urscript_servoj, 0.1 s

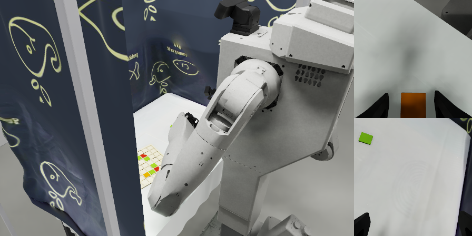R joints 37 -1 -8 141 42 -41 39, 359 -268 134, 77 -2 -64, 31 -86 40, 89. L joints 19 27 -63 -110 -27 12 81, 247 -102 14, -40 -41 -82, -64 77 -7, 46. Camera -275 892 949, 48 -67 -56, -81 -59 0
servoj([0.6386, -0.0137, -0.1460, 2.4543, 0.7260, -0.7170, 0.6752]) # right
rq_move(2) # right
servoj([0.3324, 0.4776, -1.1075, -1.9196, -0.4694, 0.2010, 1.4172]) # left
rq_move(124) # left

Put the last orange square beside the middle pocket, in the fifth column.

servoj([0.3551, 0.4890, -1.1326, -1.9088, -0.4454, 0.1958, 1.3974]) # left
rq_move(120) # left
